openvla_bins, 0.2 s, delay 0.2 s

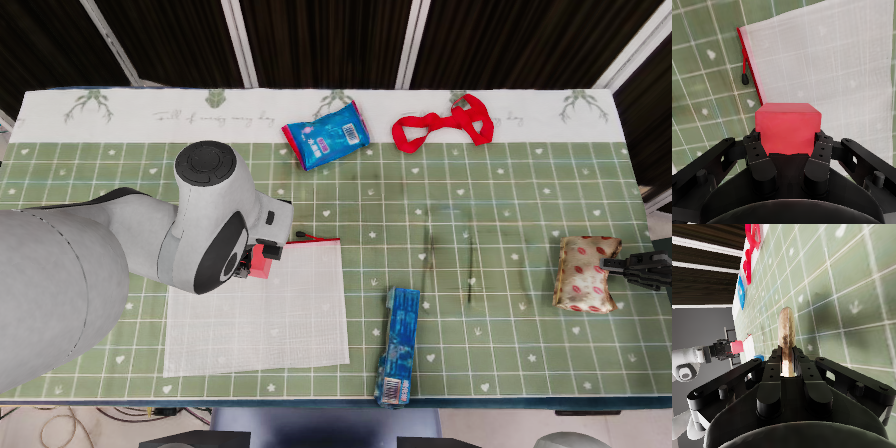R 514 80 805, -83 -7 56, 46 48 75, 12. L -157 50 801, -2 37 93, -18 91 -37, 57. Camera 851, 1 -37 -93

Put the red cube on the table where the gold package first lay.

128 128 128 128 128 128 1 151 126 129 128 133 139 51
